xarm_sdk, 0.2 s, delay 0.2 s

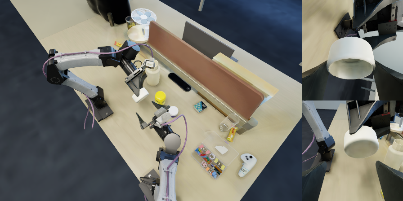R 142 -11 281, 0 97 24, 100 -2 7, 86. L 165 68 285, 4 -94 -34, -34 -33 88, 73. Camera -23 -273 877, 30 41 -86, 79 -61 -1
right.set_servo_cartesian([142.5, -10.9, 280.7, 15.9, -75.5, -106.5])
right.set_gripper_position(844)
left.set_servo_cartesian([165.0, 68.4, 285.0, 111.1, -19.4, -5.1])
left.set_gripper_position(712)

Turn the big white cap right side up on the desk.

right.set_servo_cartesian([142.7, -10.9, 280.8, 15.9, -75.5, -106.5])
right.set_gripper_position(848)
left.set_servo_cartesian([146.6, 61.8, 300.1, 107.5, -18.2, -5.4])
left.set_gripper_position(307)
